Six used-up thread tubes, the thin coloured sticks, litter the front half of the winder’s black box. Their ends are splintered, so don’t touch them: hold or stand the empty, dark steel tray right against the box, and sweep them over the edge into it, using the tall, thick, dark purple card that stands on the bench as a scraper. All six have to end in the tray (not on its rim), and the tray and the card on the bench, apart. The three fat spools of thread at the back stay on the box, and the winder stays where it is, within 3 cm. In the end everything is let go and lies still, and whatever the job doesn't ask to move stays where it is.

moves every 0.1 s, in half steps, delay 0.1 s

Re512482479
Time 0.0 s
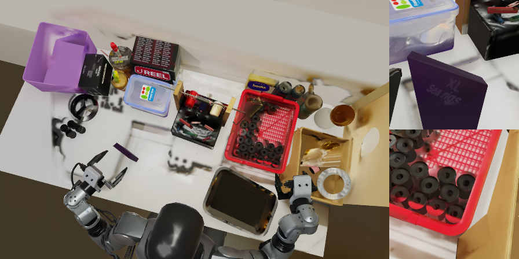C579 R576764270494561579600500507082e560758206 L436765282563527573576499435082e430774216

Re519462457
R492498501e525446445
R487492506504496505500e520440449
R486490509506496506500e516434454
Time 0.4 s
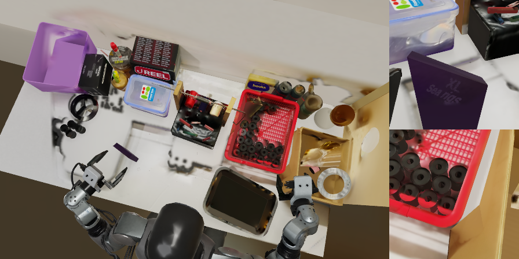C579 R578765268497563577600498506082e563752200 L436765282563527573576499435082e430774216

R489490510506496506500e514430459
R495492504e510420461
R503492501e505412466
R503494503503504501500e502406474
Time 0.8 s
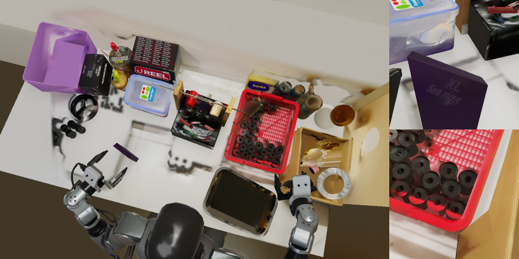C579 R576765269493563578600499510082e565740193 L436765282563527573576499435082e430774216

R506494504505506502500e497412486
R506492506505506502500
R508494504503506503500
R507498502
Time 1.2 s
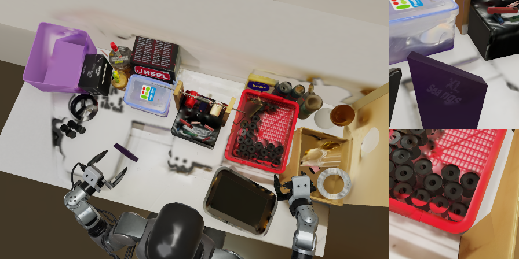C579 R575764270492560580600501509082e565731191 L436765282563526573576499435082e430774216

R506504498
R503504497
R501504497
hold
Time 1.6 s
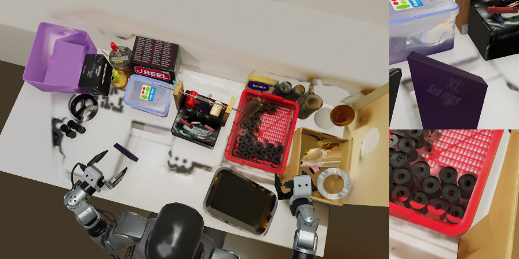C579 R576764269493561579600501508082e565729191 L436765282563526573576499435082e430774216

hold
hold
hold
hold
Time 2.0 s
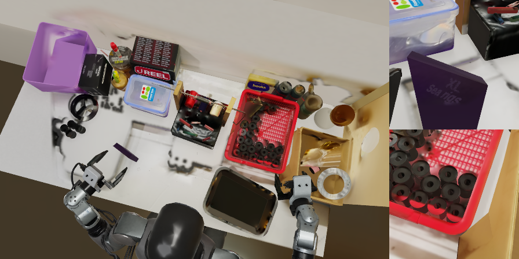C579 R576764269493561579600501508082e565729191 L436765282563526573576499435082e429774215

hold
Le488484479
Le475464458
L504498499e467448446
L505492502e467442452
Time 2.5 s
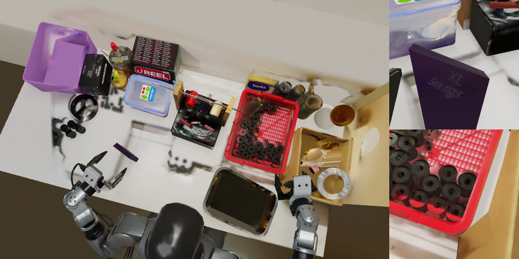C579 R576764269493561579600501508082e565729191 L435766281563528573576499435082e427769211

L503494503e466436457
L499496503e464426457
Le464418462
L496498501e464410468
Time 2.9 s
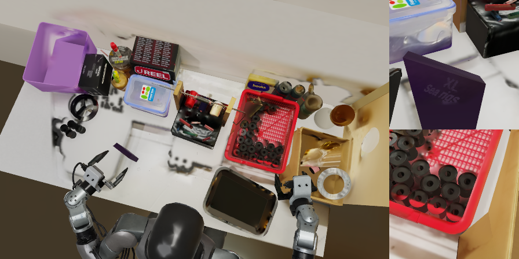C579 R576764269493561579600501508082e565729191 L436766281564528572575500433082e421760205

L494498502501494496500e465408478
L494498502499494496500e472422486
L494500500499494496500
L494502500
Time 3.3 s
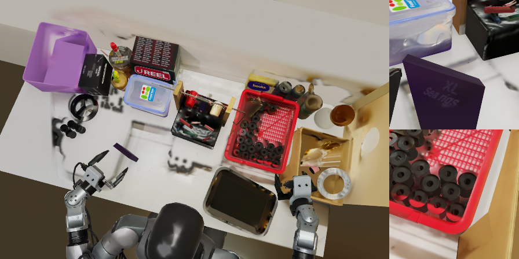C579 R576764269493561579600501508082e565729191 L436765282564526572575500434082e418750202

L493504498
L495506498
L497502499
hold
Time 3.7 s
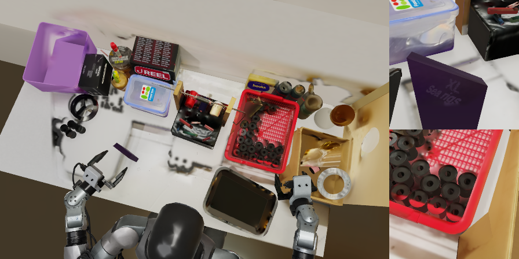C579 R576764269493561579600501508082e565729191 L436765282563526573576499435082e417748202

hold
hold
hold
hold
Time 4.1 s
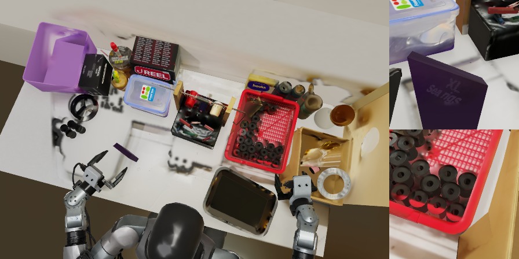C579 R576764269493561579600501508082e565729191 L436765282563527573576499435082e417747202

R499508490499504503474 L497508499
R497514480499508504474 L497514499
R491532455499516515485 L492530496
R484544436499520522500 L491542492503498501500
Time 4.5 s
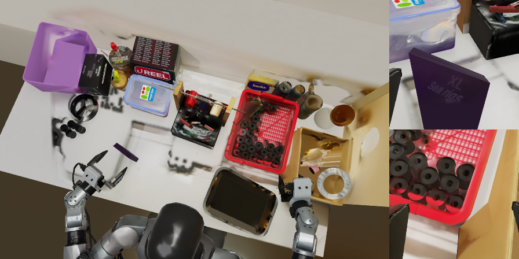C579 R576768265495562578600504502057e563732186 L435767282563526573576498435082e417749202

R478558412499526528500 L486564490504496499500
R475564401500530530500 L483578489
R473572391498534530500 L483588487502498499500
R475574390496534531500 L482592485503498501500
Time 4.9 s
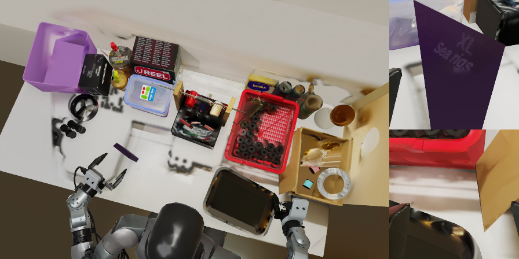C579 R573779249498563577596522485057e556739175 L432777281561523576578499438082e420755202

R478568404497528528500 L487580486
R477564413496524527500 L489568487501500502500
R478550436496516520500 L494546489
R482538453497510516500 L497534492
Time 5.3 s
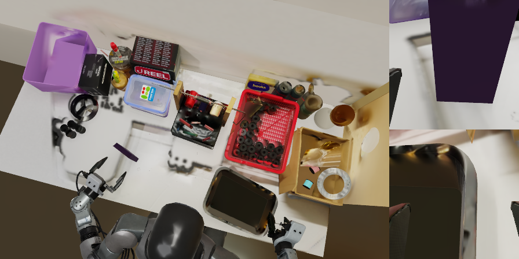C579 R570791232502565576586538465057e544743165 L429790279559522577579500439082e424763205

R486520477499504509500 L502516495
R489514487 L504508499
R489508491 L506502498
R489508493 L506502498
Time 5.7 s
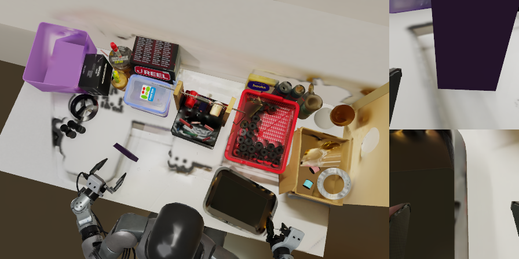C579 R570793230502565576584540464057e542743164 L429792278559523577579500439082e425764205

R489506493 L506502500
R490506495 L506502500
R492504496 L504500501
R495502498
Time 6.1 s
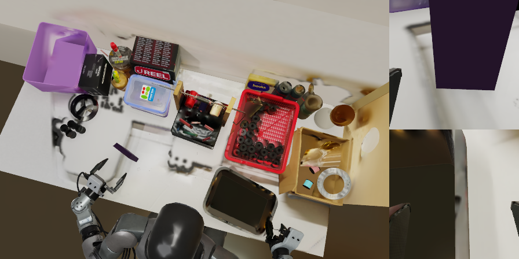C579 R569793229501565576584541464057e542743164 L429792278560523577579500439082e425764205

R497502499
hold
hold
hold
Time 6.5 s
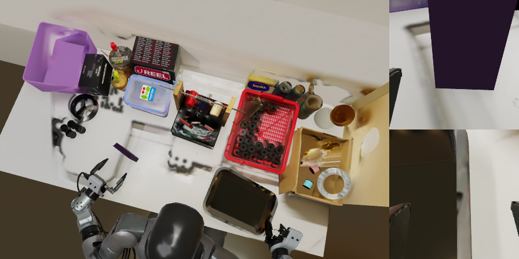C579 R569794229501565576584541464057e542744164 L429792278560523577579500438082e425765206

hold
R499508511 L511500513
R500518519 L521500525
R503534533 L537500547
R503548539 L548500560
R502546535 L545500557
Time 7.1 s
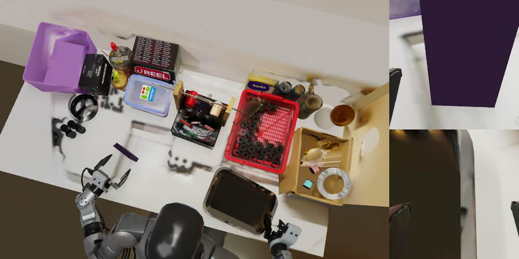C579 R569797234500564577584542465057e543747166 L434792284560522577579500438082e425766207

R500540525 L536502545
R499524511496500499460 L519502525498498501463
R499512504497500499460 L508502512500498500463
R500504500499500498460 L501500504500500500475
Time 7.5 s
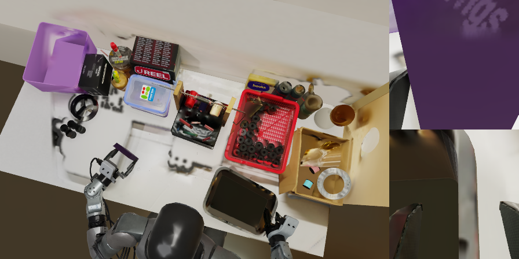C579 R568802238500565576584542464024e545752170 L439792291560522577579499439062e425768211

R501500502499500498477 L501500502500500500484
R501500502500500500491 L500500500500500500484
R501498504500500500491 L498500501500500500484
R501498504500500500491
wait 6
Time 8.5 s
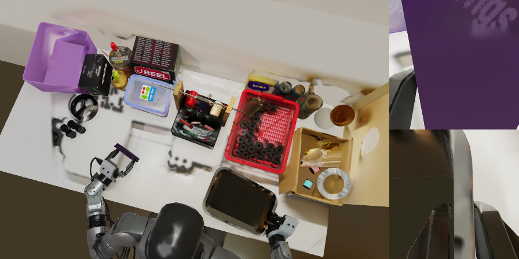C579 R569803238501566575584541464010e545752170 L439792291560522577579499439062e424768212

R487500506 L501490504
R473500513 L501478508
R439500531502496499491 L505446520
R410500546501494502491 L505418528
R382500557501490502491 L526398531514496491490
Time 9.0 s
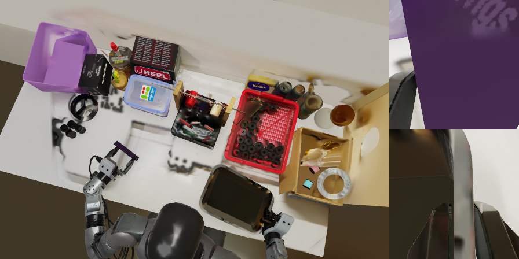C579 R562803242502566575585539464010e543754171 L440786293560523576579499438062e423767212

R368500560499490504491 L544390529526494483490
R361500562501488504491 L574404525530494477490
R361500562499488504491 L597420524529494480490
R361500562499488503491 L624452523518498485490
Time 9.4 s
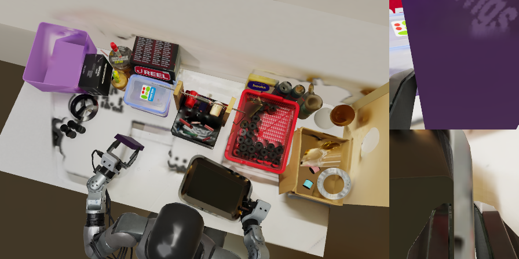C579 R541802253498566575586540467010e540763176 L450770299558504581581499442062e423768215

R360500561499488503491 L637474525511502494490
R371500561501488502491 L644490527
R382500562501486502491 L646496526
R413500568501490502491 L636502546499488503490
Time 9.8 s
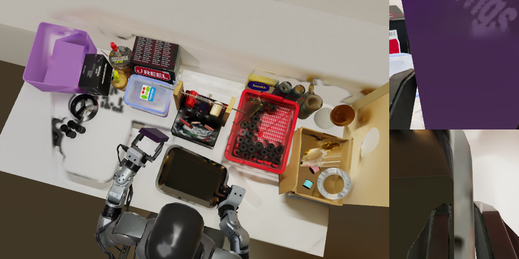C579 R522803265495566575587539471010e534773187 L474766305559499581581499441062e431775226

R438500572501490502491 L624506565497476503490
R463500559499492503491 L595512575495468504490
R476500546499494503491 L574518574492464507490
R484500533 L549514555494472506490
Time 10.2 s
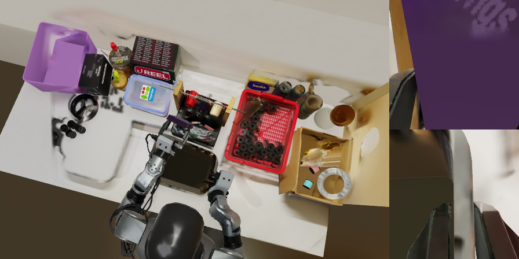C579 R516803275494566575588539474010e532777199 L490765316547500588588498453062e443781239

R489500529 L534508539498480507490
R489500517 L518502517501490504490
R489500510 L515492506
R491498505 L510484499
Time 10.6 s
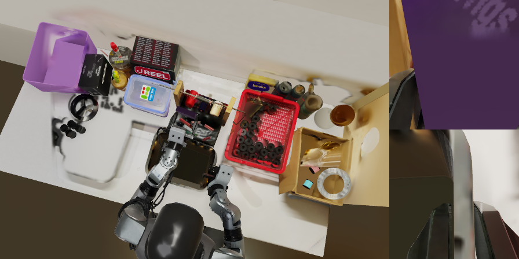C579 R516803279492566575589539475010e532778203 L494769322535505593594500465062e451781245

R491498505 L510482499506502498490
R491498505 L512482498506502498490
R491498503 L512482498506502498490
R491498503 L510484499
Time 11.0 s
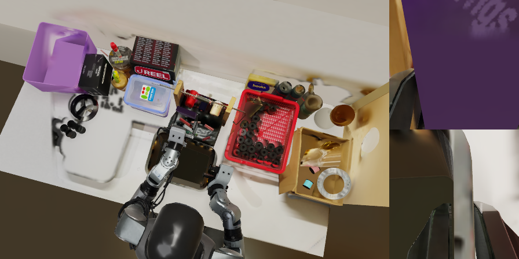C579 R516803279491566575588540475010e532778203 L494768322535504594594500465062e452781245

R491498503 L506490498
R491498503 L502492499
R492498503 L502494499
R494500502
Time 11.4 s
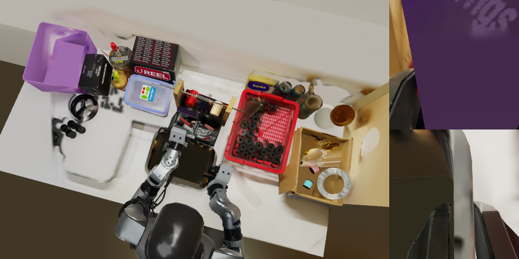C579 R516803279492566574588540475010e531778204 L495767322536502593593500464062e452781245

R494498502
R494498502
R494498502
R494498502
R494498502
R494500502
R494498502
R494498502
R494498502
R494498502502500499531 L503508509
R494500502502500499531 L506516519500502500490
R494486496506496500534 L506530517
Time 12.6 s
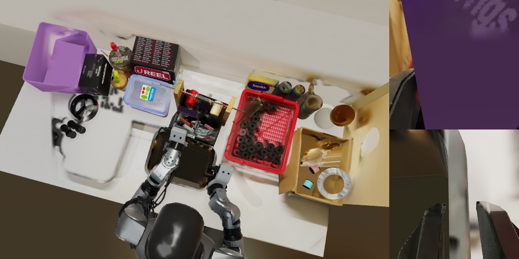C579 R516803279493567574588539473035e532778203 L496767324536502593593500464062e452781245

R494476487508492499515 L503538509
R500450470519488494506 L495526491
R507432458526484489500 L490516478
R517416458540476482533 L484506453
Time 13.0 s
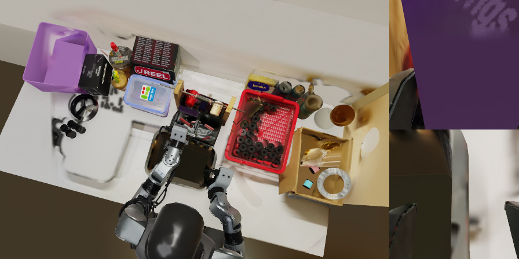C579 R516799276492563577590538478049e533776199 L495772324536502593593500464062e452781244

R528408469552472478533 L478498436
R544410481557470474520 L472498423
R547408488559470476500 L471496421
R551410493561470473500 L472496425
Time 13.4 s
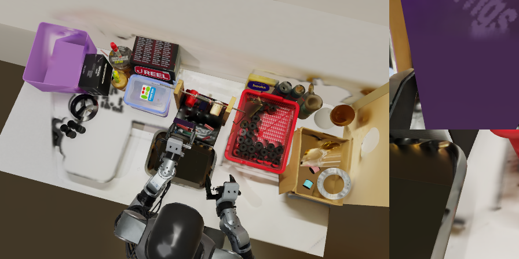C579 R523786269483540590596528506081e542768185 L491772311536503593593499464062e446782233

R552412491562470472500 L475496428
R550424491554474473500 L492482446502504499490
R545432489549478475500e514468480 L507464464504506499490
R533450493533484480500 L531464492502510499490
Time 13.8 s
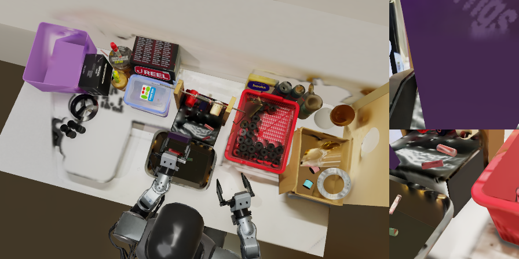C579 R530774267473516595596512525081e545761178 L488771302537502593593499463062e443781226

R525466492523490486500 L548478511499510503490
R513484495512494492500 L577496539497512503490
R509492497506498494500 L595516556492512503490
R506498498 L597530562491512505490
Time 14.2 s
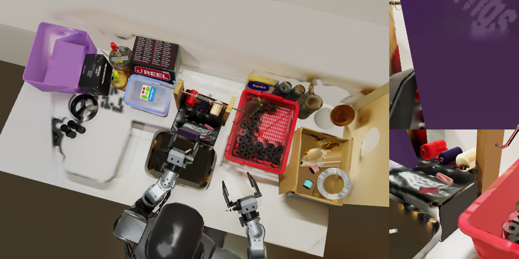C579 R533769267468505595595503532081e547759177 L498763306543497590591500457062e449782234

R503498497 L590532558491512505490
R503498497 L565528541493510504490
R503498497 L544524529494506502490
L518518515
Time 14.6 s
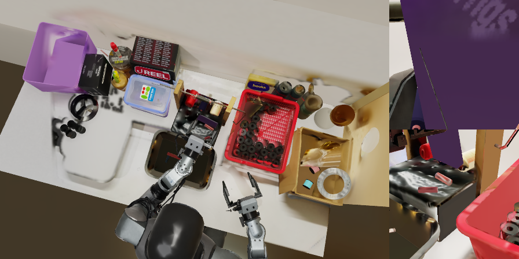C579 R533769267468505595595501532081e547759177 L513766315548501588588501452062e459781245

L509510508
L501506502
hold
hold
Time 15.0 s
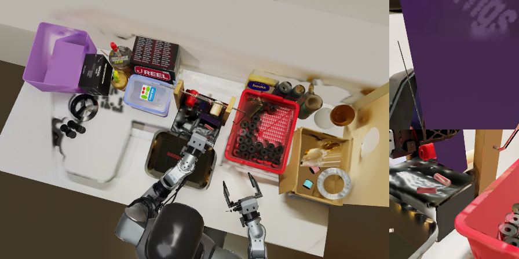C579 R533769267468505595595501532081e547759177 L514767316548501588588501452062e460780246

hold
L503512501
L503522501496500501490
L503528501
L504532499497502503490
L499522485
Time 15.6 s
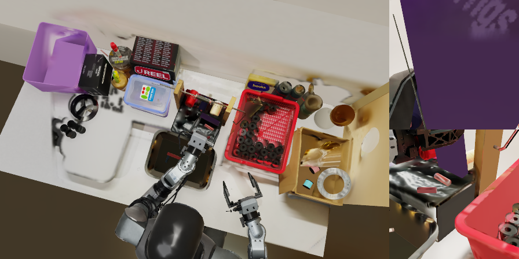C579 R533769267468505595595500532081e547759177 L514770317548503588588500452062e460780245

L493512473
L483502449
L477498432501504502490
L472496419
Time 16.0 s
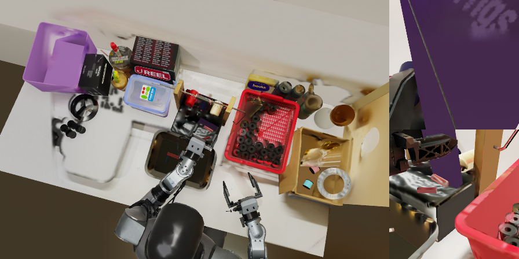C579 R533769267468505595595500532081e547759177 L512772311549504587587499451062e457782241

L473496414501506502490
L475494422503506501490
L477492427503506501490
L481480451503508501490
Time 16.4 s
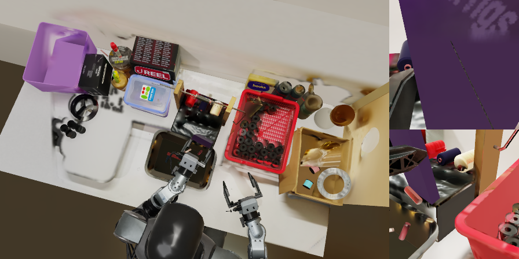C579 R533769267468505595595500532081e547759177 L507773296552504585585500448062e449783230

L485470469502510499490
L491478486502506499490
L494496494
L497504497
